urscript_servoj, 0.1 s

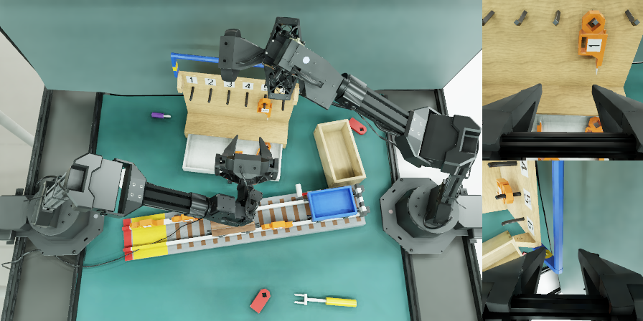R joints -21 19 -40 -31 98 -24, 263 -72 342, 50 -6 -86, 86 -10 51, 34. L joints -4 34 1 80 83 -124, 166 -8 151, 97 -8 -22, -8 -100 -1, 52. Camera -198 26 1035, 33 -2 -94, -1 -100 1
servoj([-0.3684, 0.3375, -0.7055, -0.5333, 1.7076, -0.4210]) # right
rq_move(132) # right
servoj([-0.0616, 0.5863, 0.0212, 1.3993, 1.4499, -2.1567]) # left
rq_move(65) # left

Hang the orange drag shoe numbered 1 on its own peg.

rq_move(130) # right
servoj([-0.0120, 0.6191, -0.0780, 1.4483, 1.4033, -2.1005]) # left
rq_move(72) # left
